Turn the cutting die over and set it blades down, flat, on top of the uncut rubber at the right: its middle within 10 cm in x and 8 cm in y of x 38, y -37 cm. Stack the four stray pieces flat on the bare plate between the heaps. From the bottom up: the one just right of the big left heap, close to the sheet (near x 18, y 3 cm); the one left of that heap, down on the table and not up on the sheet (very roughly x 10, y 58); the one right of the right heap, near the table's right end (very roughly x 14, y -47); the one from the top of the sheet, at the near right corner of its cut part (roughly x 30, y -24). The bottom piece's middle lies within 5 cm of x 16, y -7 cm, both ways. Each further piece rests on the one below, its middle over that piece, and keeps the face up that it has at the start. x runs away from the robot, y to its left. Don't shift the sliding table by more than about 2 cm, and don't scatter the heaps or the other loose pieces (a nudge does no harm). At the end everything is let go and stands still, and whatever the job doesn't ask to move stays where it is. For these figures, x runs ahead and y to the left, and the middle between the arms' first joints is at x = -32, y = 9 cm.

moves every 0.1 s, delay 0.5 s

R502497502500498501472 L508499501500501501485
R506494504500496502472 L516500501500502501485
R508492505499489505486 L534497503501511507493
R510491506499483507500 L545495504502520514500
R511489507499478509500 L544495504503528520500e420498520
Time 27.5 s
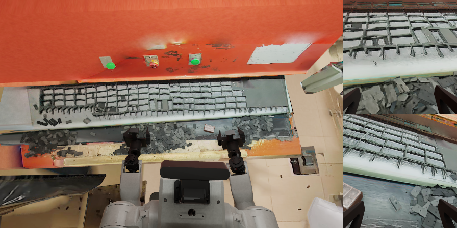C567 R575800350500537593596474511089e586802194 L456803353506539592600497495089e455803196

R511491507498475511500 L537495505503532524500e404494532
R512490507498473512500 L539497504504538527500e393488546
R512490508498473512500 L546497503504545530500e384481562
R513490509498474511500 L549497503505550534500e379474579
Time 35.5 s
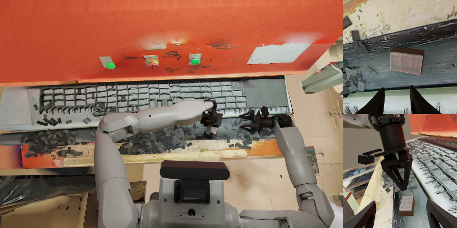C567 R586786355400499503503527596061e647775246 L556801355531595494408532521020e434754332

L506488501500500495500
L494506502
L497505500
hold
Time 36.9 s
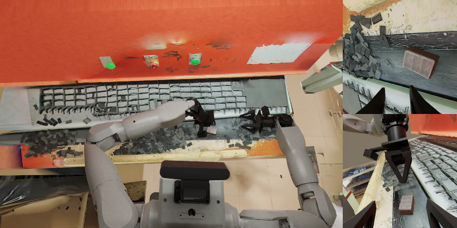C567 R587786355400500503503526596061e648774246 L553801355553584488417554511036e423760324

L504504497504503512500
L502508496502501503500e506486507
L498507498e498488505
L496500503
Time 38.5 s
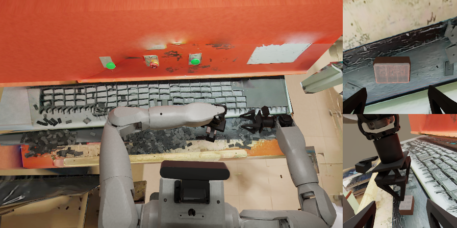C567 R587786355400500503503526596061e648774246 L553808353499600501404499527073e446746338

L501506498e500510495
L501504498e499509496
L501503497
L500502499
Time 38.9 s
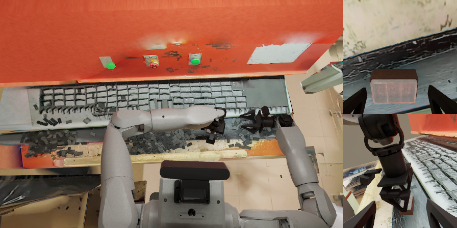C567 R587786355400500503503526596061e648774246 L554816353499600500403499526073e448750336

hold
hold
hold
hold
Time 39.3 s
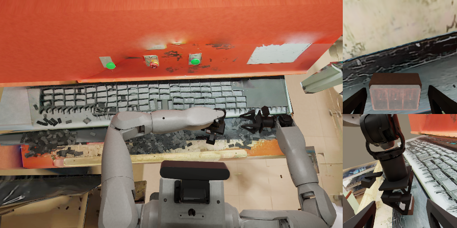C567 R587786355400500503503526596061e648774246 L554818353499600500403499526073e448752335

L500500500500500499460
L500500500500500499460
L500500500500500500460
L499500500501500500460
L500500500500500500460
L499500501500500500460
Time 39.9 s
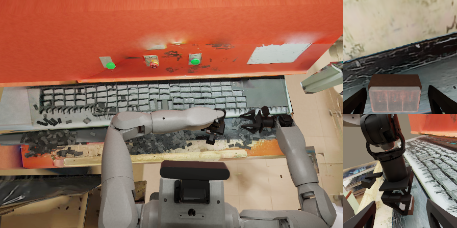C567 R587786355400500503503526596061e648774246 L554818353499600500403499526066e448753335

L500491500
L500482499
L501469499498498492490
L505455502497495483490
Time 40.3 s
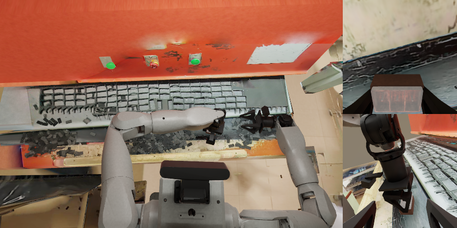C567 R587786355400500503503526596061e648774246 L554818353500600500403500526054e448753335

Re505493501 L502461504495492472490
Re506492501 L497478505493491469490
L493494501494493478490
R501498501 L492499497492493477490
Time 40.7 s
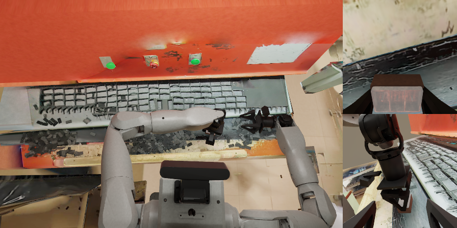C567 R587786355400500503503526596061e648774246 L554816351500600498404501527054e446752335

L503487497491492467490
L505479499491491464490
L494496501494494481490
Re506492501 L497496500494495480490e485525471
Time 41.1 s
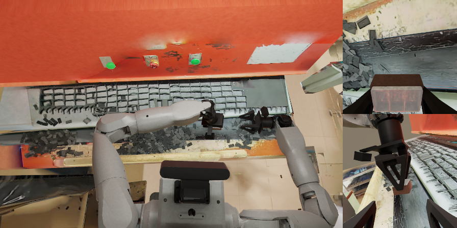C567 R587786355400500503503527596061e649772246 L557801353537593493409537516054e432754331

Re506491502 L505490497495497482490e492521478
R493500500 L506483501494494474490e492525473
R493499501 L502494499495496482490
R487501499 L501493501493494479490
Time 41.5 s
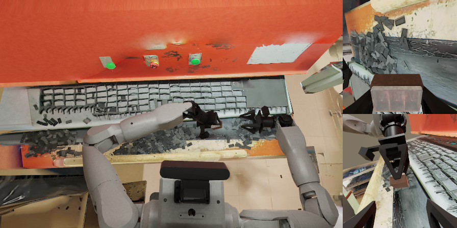C567 R587786355400500503503527596061e650772246 L557797353571570488430571500054e418763320

R489502499 L501493501495496483490
R473501498 L504485504494494477490
R457503498 L505485504493494472490
R451501497 L507482507494494475490
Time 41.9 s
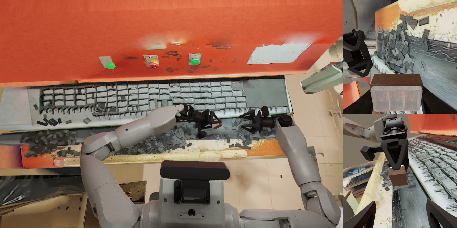C567 R586786356400501504504527596061e651770247 L558792353588547488452587491054e414771311

R455500497 L508492502495497487490
R466499499 L507491500498499493490
R474499499 L503486503500500495490
R482500499 L501489503
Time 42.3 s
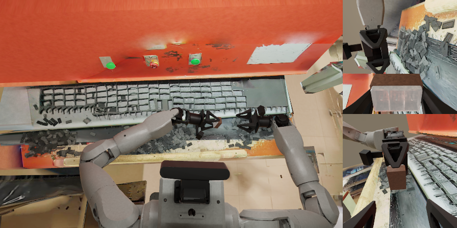C567 R580786357400501505505526596061e649772247 L559788355598519492480596481054e413778303

R486500499 L500493502
R491501499 L500492502
R495501498 L501492502
R497501498 L501493502
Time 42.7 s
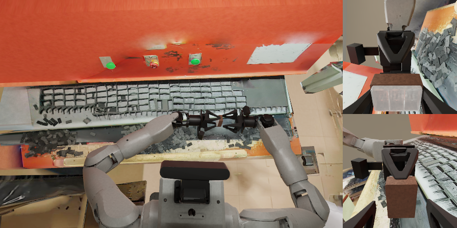C567 R564787356400500504504526596061e645777249 L561787356600503496496596474054e415784298

R498501498 L501495501
R498502498 L501497500
R498502499
hold
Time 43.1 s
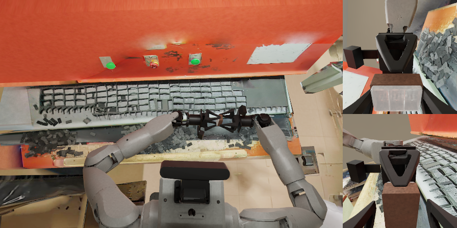C567 R560786357400500504504526597061e643779250 L561787356600502496497597474054e415784299

hold
hold
hold
hold
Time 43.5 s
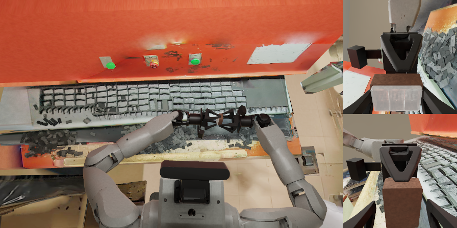C567 R560786357400500504504526596061e643779250 L561785357600501496498597474054e416784299

R500500500500500501460
R500500500500500501460
R500500499500500500460
R500500499500500500465
R501500499500500500465
R500500500500500500465
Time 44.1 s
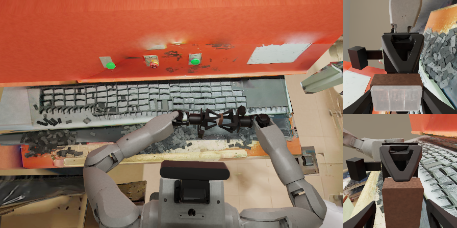C567 R559787357400500504504526596054e643779250 L561785357600501496498597474054e416784299

hold
hold
hold
hold
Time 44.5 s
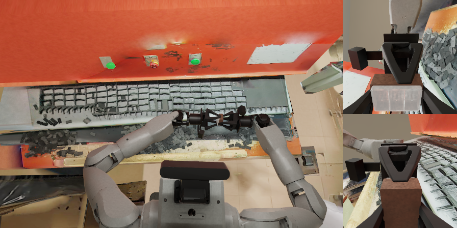C567 R559786357400500504504526596035e643779250 L561785357600501496498597474054e416784299

L499500500500499500526
L499500500500500500526
L499501499500500500523
L499507499500500502505
R508499500 L492507499
R516499500 L485505499
R535499505501500498490 L465504499
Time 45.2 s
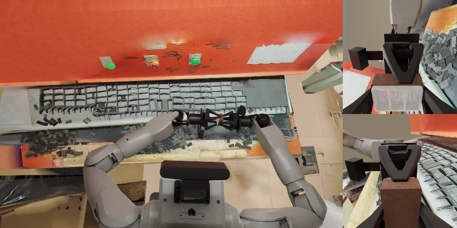C567 R559787357400500504504527596035e643779250 L561784357600500496499597474065e416784299

R551499511501500495490 L449505499499499501500
R560498525503499481490 L435509498497497505500
R560497534505498469490 L429513495496496509500
R557491542506496463490 L425512491493494514500e439463468
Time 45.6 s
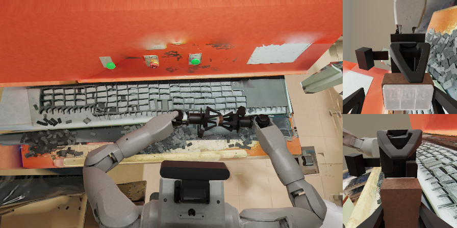C567 R560788356400500503503527596035e644778250 L560783357600500496499597475078e414783298

R559489547507496459490e514458545 L421511490491491518500e437456465
R563493551507495453490e509457550 L422511490490489521500e440452464
R550492541506497463490e507465540 L435510491492491518500e452459470
R558491548506496457490e504461545 L434510490491491519500e455456469
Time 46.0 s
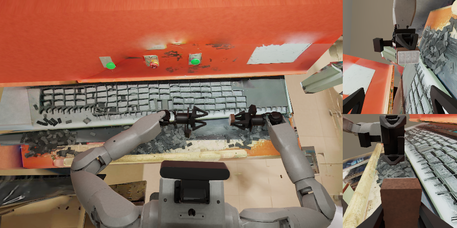C567 R578791359401515501505527596035e649771252 L542783357600501498498596473078e400777293

R548489539505498466490e504466536 L448508492493493515500e467465476
R558487547507497460490e501463542 L447507493492492516500e469464475
R548486539506498468490e501468533 L461507495494494512500
R554487545507497461490e497466540 L458506494494493512500
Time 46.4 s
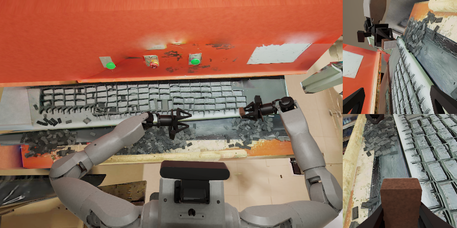C567 R592792368413549497508520598035e654761262 L521786356598518505485592465078e383766285

R543487536505498470490e498471531 L469506495495495510500
R550487543506497464490e494470537 L456506492493494514500
R539486535505498472490e496475529 L467506496495495510500
R546486541506497466490e491474533 L454504495494493513500
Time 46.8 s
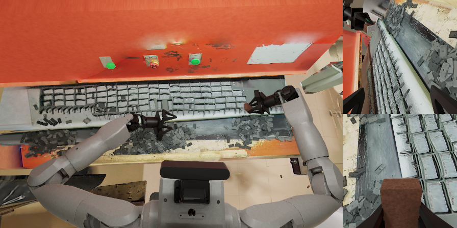C567 R602793376431573495509515598035e655754271 L501788354592539511470584454078e370753277

R547496543506497466490e488480534 L440506493491490518500
R547506545506496468490e484485533 L428506491490489522500
R533515535505497479490e486494525 L424505494491489522500
R516519523504499490490 L427505493490489521500
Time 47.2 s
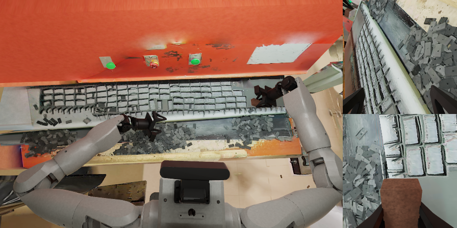C567 R615794384458590495510510599035e654747280 L487791352583553514462574445078e364743270

R503520508 L429505491489488521500
R503521502 L429505492490488522500
R503517501 L429504492490489521500
R502515501 L428505492490489521500
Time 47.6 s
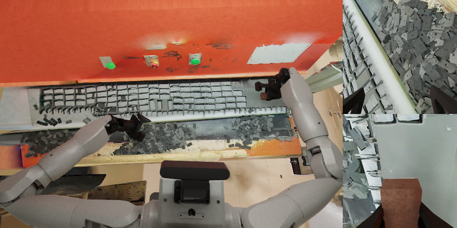C567 R632797396494600497508503600035e651742289 L464793350565574517453556432078e357730263

R501509502 L428505493490489520500
R501508502e500496502 L429505492491490518500
R501505502e501494502 L431506492493492514500
R502504501 L431507491495493511500
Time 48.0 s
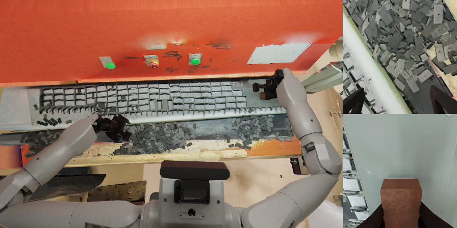C567 R633805399499600499507501600035e648744292 L437796347537592512451531418078e354719256

R502503500 L443514491496496507500
R502503500 L457522490497498504500
R502503500 L479523493
R502503500 L492519495
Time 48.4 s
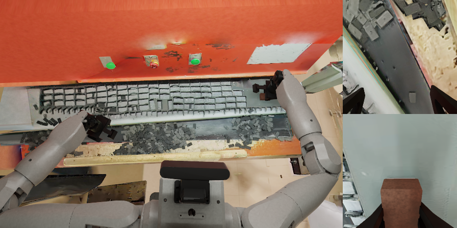C567 R634807399499600499507501600035e648744293 L409798345510599504457508410078e353714252

R502503500 L498511497
R501502500 L500505498
R501502499 L497503498
R501502499 L497502498
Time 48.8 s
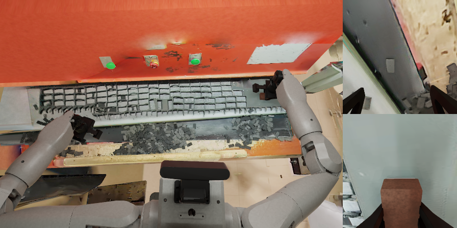C567 R634807400499600500507500600035e648743293 L389803344501600502462502407078e352711248

R501502500 L497502497
R500502500 L498502497
L499502498
hold
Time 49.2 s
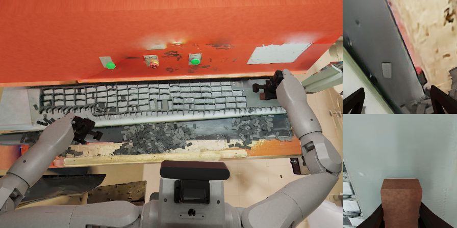C567 R634807400499600500507500600035e648743293 L389806344501600501462502408078e353712249

hold
R501502499
hold
hold
hold
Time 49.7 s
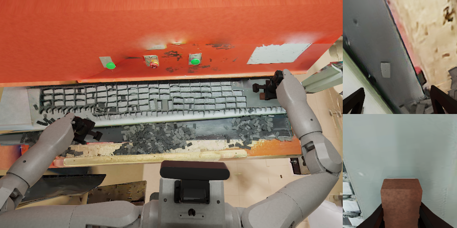C567 R634807400499600500507500600035e648743293 L388806344501600501462501408079e353712249

R500502500500500500517 L499500499500500500460
R500501500500500500517 L499500499500500500460
R501501499500500500515 L500500500500500500466
R499497498 L500500500500500500486
R499490500
R499483500
R493469499 L500501501
R488457498501498500500 L500503502
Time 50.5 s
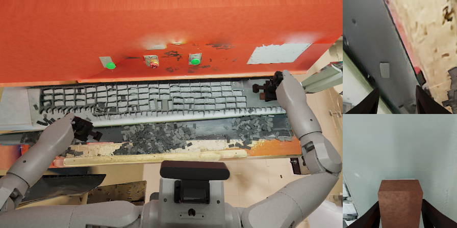C567 R635809400500600501508499600050e648743293 L388807344501600501462501408038e353712249

R474461493501493500500e510481497 L500508504
R462472488502489500500e509484496 L500511506
R449488480501480501500 L501513506
R441499475501474501500 L502512505
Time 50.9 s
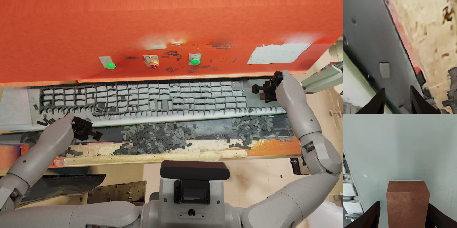C567 R634807398500600498507502600050e649742292 L388807344501600501462501408030e353712249

R437505473500470500500 L502509504
R437505472500469500500 L501506503
R437503474500469501500 L501503502
R436502475501469501500
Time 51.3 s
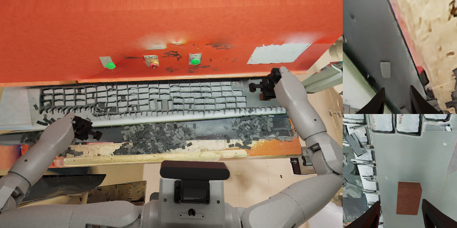C567 R623795395500600500495500600051e652737291 L387809345500600501462501407030e353714250

R436503475501469500500
R435503473500469500500e486501517
R435502474500469501500e484500520
R435498477501469501500
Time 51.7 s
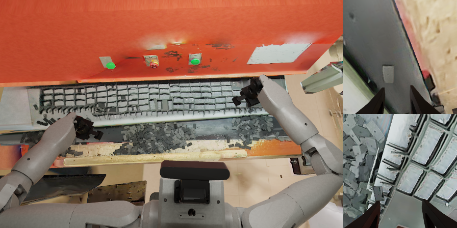C567 R598797385500600499455501589051e651738291 L387812347500600501462501407030e353716252

R434495480503469501500
R434498477502469501500
R436505474500474501500
R438508475500480501500e469503527
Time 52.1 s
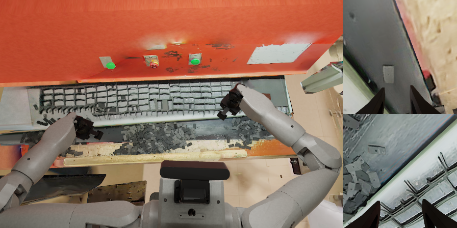C567 R573801373501600497421502562051e647741296 L387812347501600501462501407030e353716252

R453515482501488501500e475501521
R469519490501493500500
R486514499
R496514502
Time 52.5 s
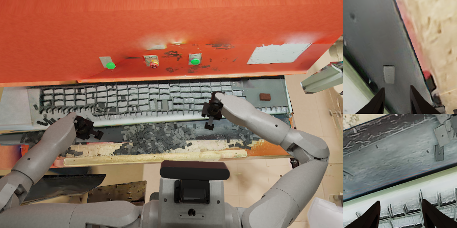C567 R548802365500600499403500523051e638743305 L388812347501600501462501407030e353716252

R499508501
R500502500e501496501
R500498501e502494502
R500496503
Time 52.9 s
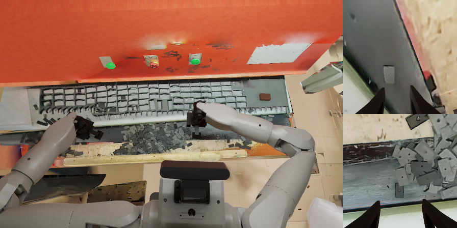C567 R531809358500600499400500506051e629746312 L388812347501600501462501408030e353716252

R499494503
R499495502
R499497502
hold
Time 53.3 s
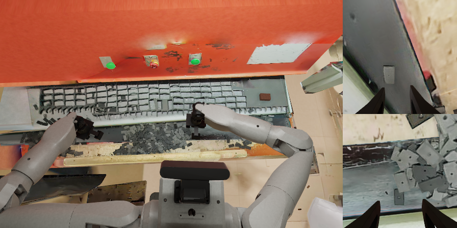C567 R531814358501600498400501507051e628747312 L388812347501600501462501408030e353716252

hold
hold
hold
R501506502500499500479
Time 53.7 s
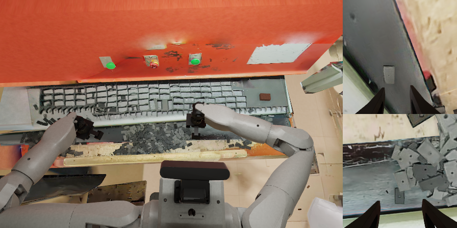C567 R531813358501600499400501507051e628746312 L388812347501600501462501408030e353716252

R501511505501498500479
R502515505500498500490
R502516503500498500500
R501515500
R501512499
